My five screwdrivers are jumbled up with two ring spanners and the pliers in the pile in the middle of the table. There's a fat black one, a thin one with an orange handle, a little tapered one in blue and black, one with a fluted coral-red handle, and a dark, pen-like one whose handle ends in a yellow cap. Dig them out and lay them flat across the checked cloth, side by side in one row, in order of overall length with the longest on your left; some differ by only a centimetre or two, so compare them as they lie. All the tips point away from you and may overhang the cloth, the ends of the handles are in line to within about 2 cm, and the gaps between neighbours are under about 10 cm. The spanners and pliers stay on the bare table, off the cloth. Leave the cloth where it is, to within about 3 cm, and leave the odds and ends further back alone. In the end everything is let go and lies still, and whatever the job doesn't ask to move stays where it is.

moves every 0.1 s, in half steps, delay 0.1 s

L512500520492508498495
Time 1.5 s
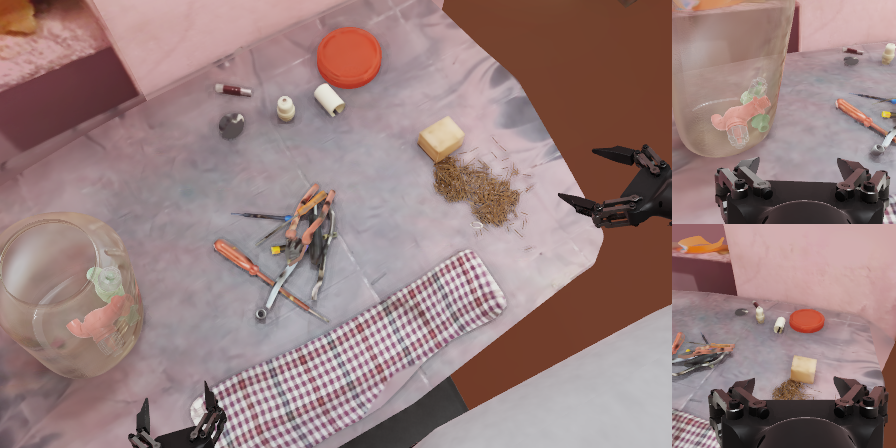C571 R594716343436556553564500577090e620699218 L448752271476558578596501528089e487683133

L524500541484516496500
L540488576479526496490
L549488593473532495492
L556484610470536498486e064462695
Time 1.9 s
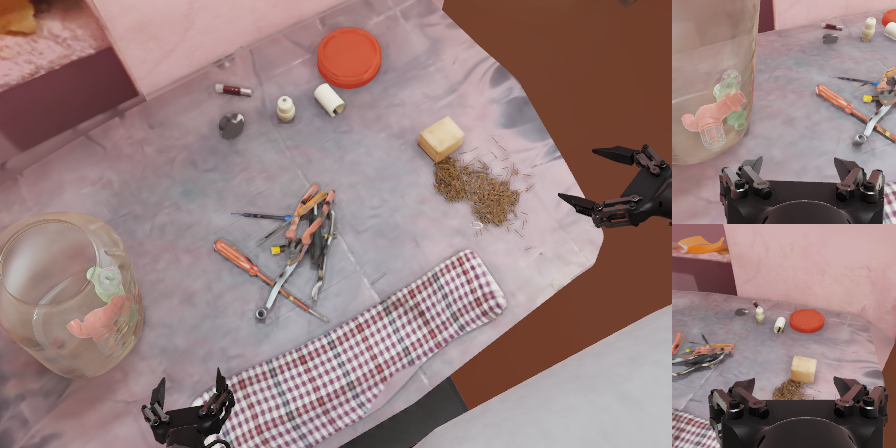C571 R594716343436556553564500577090e620699218 L456752284490568573599499515079e468690145

L563504604453546503490e056402801
L559520600438554511485e124350887
L529534589427556523490e206286938
L498546591421558536485e287218973
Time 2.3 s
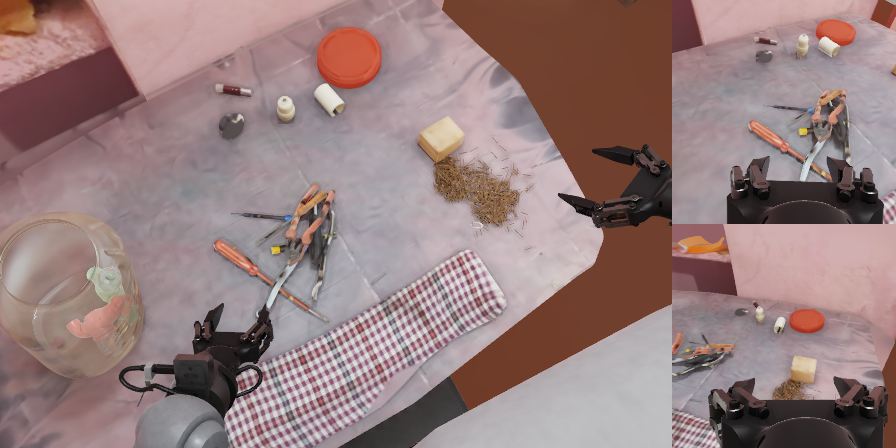C571 R594716343436556553564500577090e620699218 L480746305515573566599489490062e424687181

L471552604419562548490e375158995
L445554625432566558485e451144965
L416552650448570563490e524148919
L390548675466570566485e584186853
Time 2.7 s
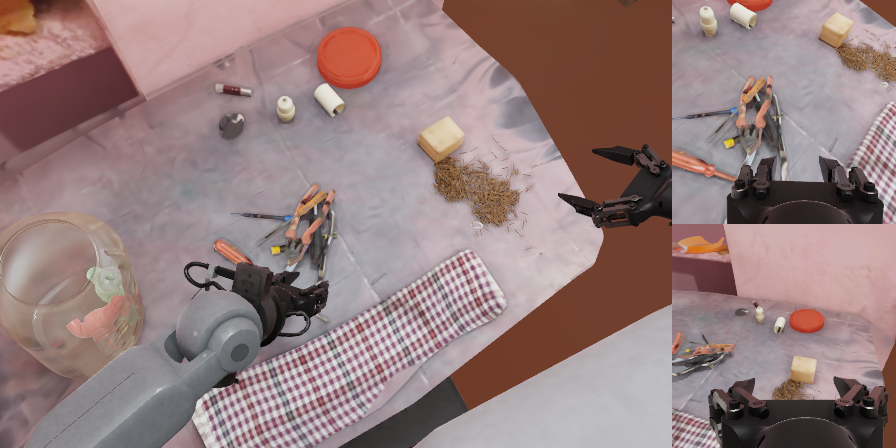C571 R594716343436556553564500577090e620699218 L503753315534587537589483457046e414666232

L387536698483564559490e634252778
L412514684499550542488e644348679
L466510637502536523493e622444600
L499518572499522511493
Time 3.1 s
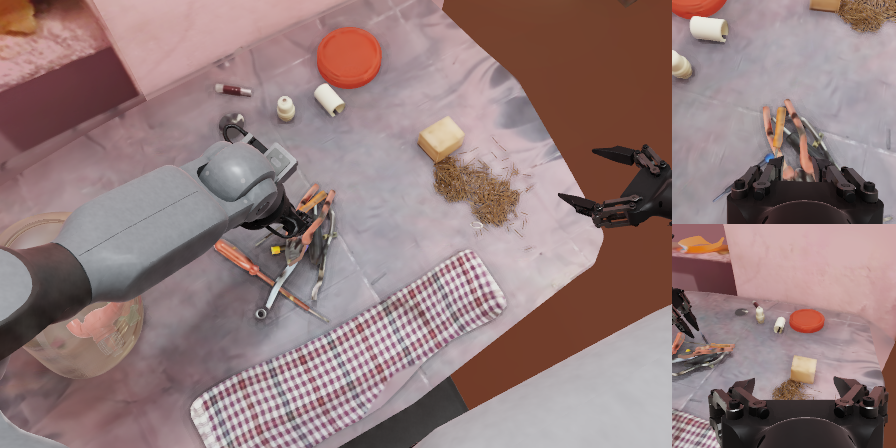C571 R594716343436556553564500577090e620699218 L494759344521596519567500426031e431636272

L507512548500514504500
L499510520499506502500
L495504509
L496504500
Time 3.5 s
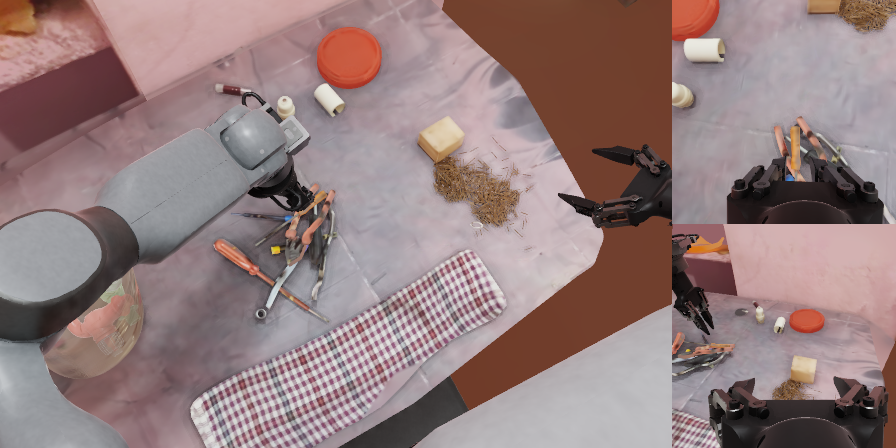C571 R594716343436556553564500577090e620699218 L495760350521596518563501422028e441635278

L498504499
hold
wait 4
L504530505
L512558508
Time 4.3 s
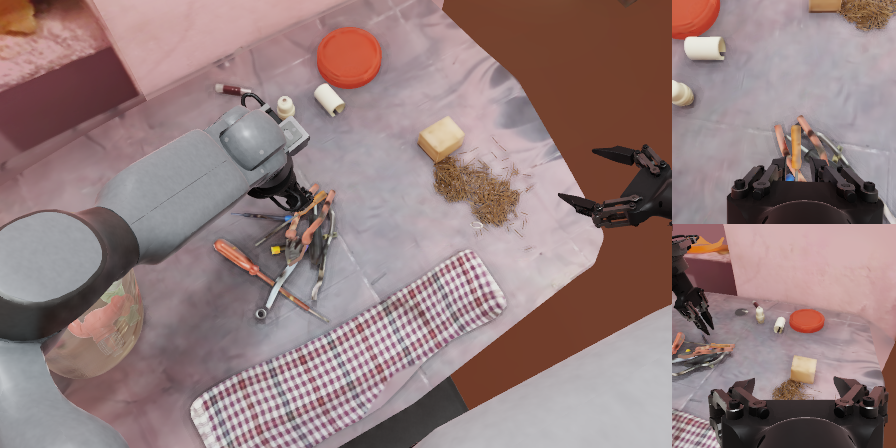C571 R594716343436556553564500577090e620699218 L495762351521596518563501422028e442638278

L513560505
L511546505
L509530509
L512524506
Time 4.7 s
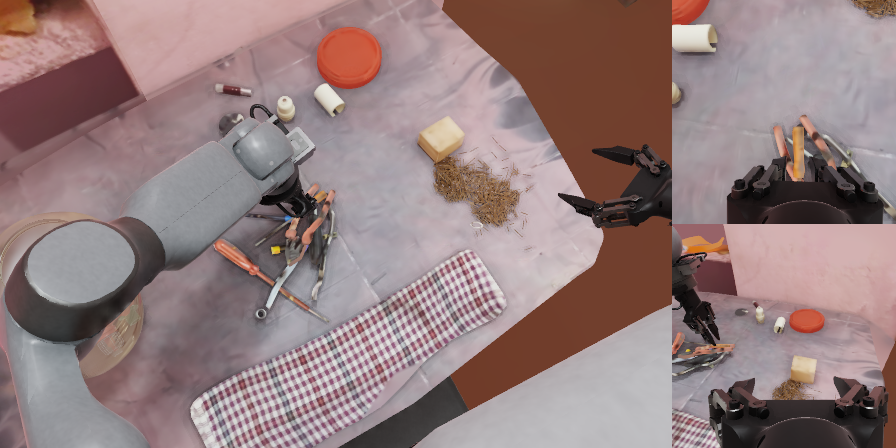C571 R594716343436556553564500577090e620699218 L497773351520596518563501422028e445647278

L509512505499500497471
L506502501499500497471
L504498502500500500483
L504498502500500500488
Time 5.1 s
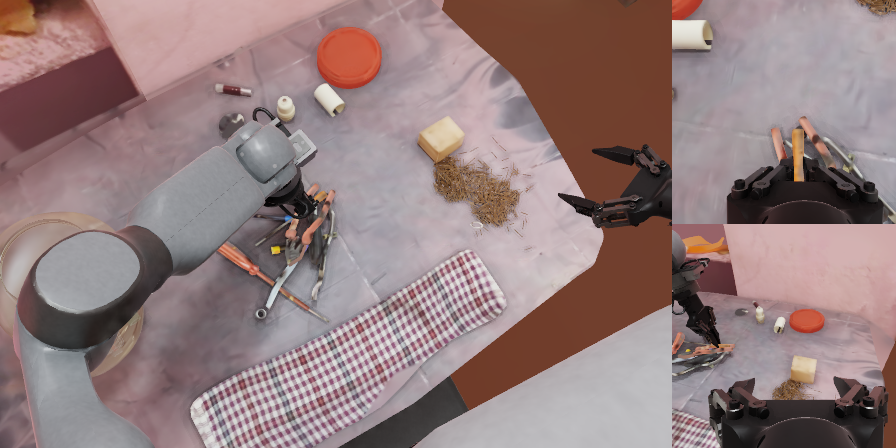C571 R594716343436556553564500577090e620699218 L497775351520596517563501422012e446651278

L504498502501500498488
L504498502501500498488
L498484499
L492470494
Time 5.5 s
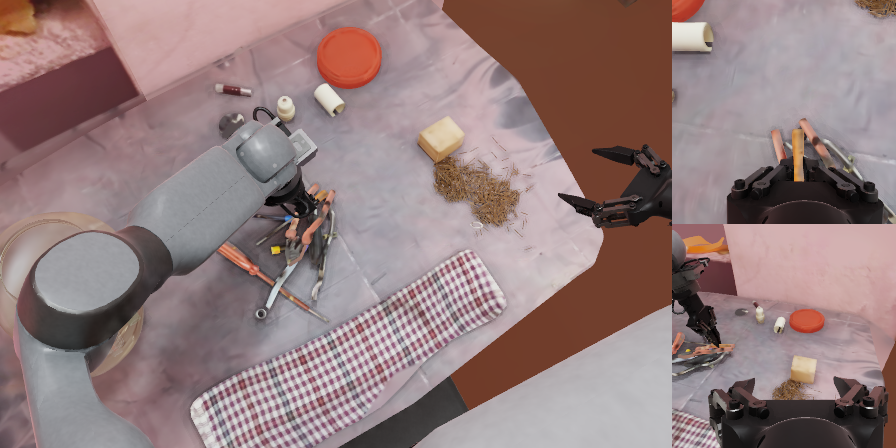C571 R594716343436556553564500577090e620699218 L498774351521596517563500422012e445650277

L493454501
L498446504
L503450504
L501454503
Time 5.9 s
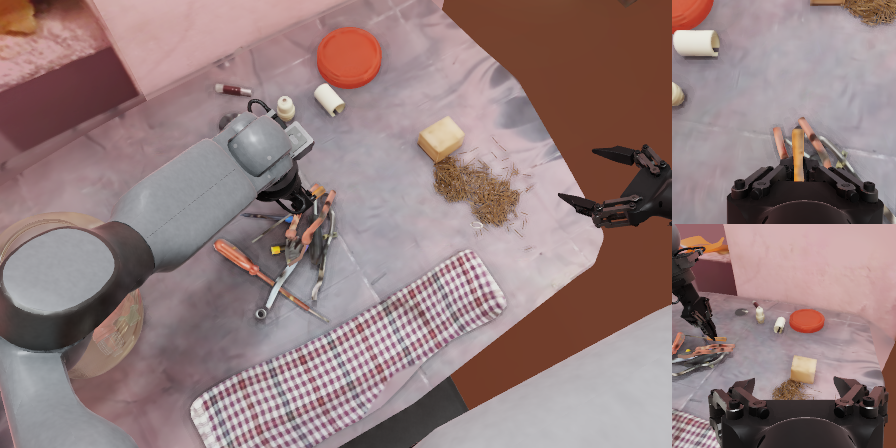C571 R594716343436556553564500577090e620699218 L497765351521596517563500422012e441645277

L501474503e498470504
L501488503e504480506
hold
hold
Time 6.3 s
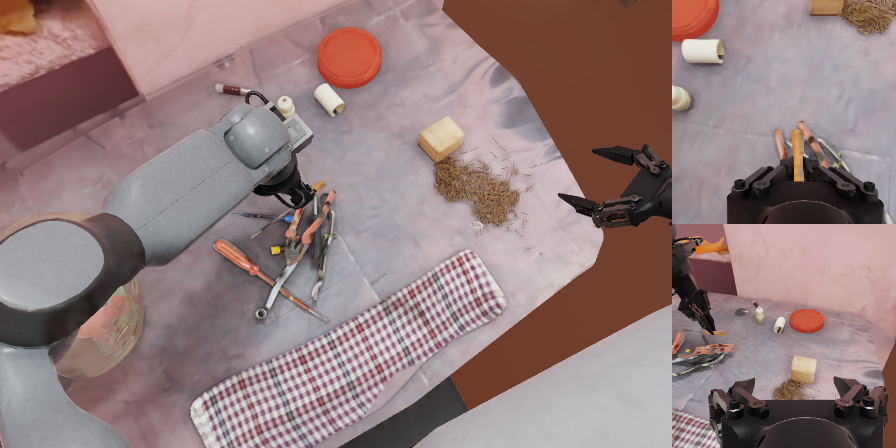C571 R594716343436556553564500577090e620699218 L497762351521596517563500422012e440640277

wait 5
L498500479499514502490
L496502455499528502490
L493504422499546502490
L490506401499558502490
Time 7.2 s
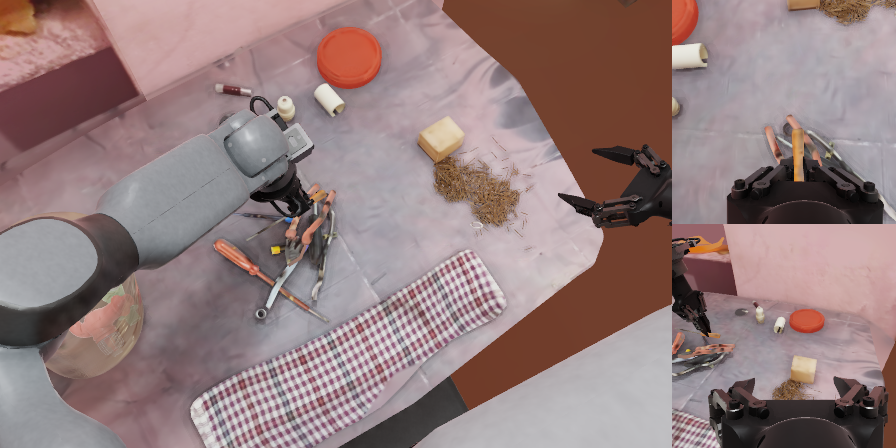C571 R594716343436556553564500577090e620699218 L496762343524596514546502411012e438636276

L490506376497570501490
L490506362497578501490
L488506357498580504490e458482472
L488506357498582504490e456494471
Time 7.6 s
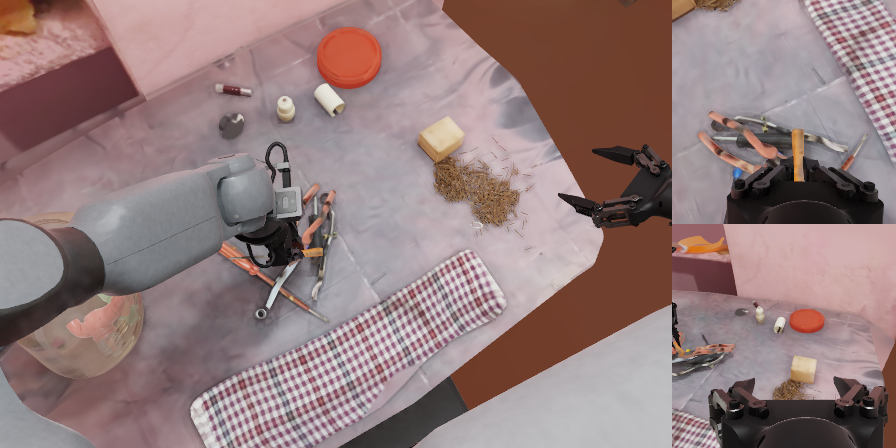C571 R594716343436556553564500577090e620699218 L492763318524597500492502400012e433627274

L499504358496580498490
L498504355497580501490
L488504361498578504490e480490486
L491504360499578502490e476506481
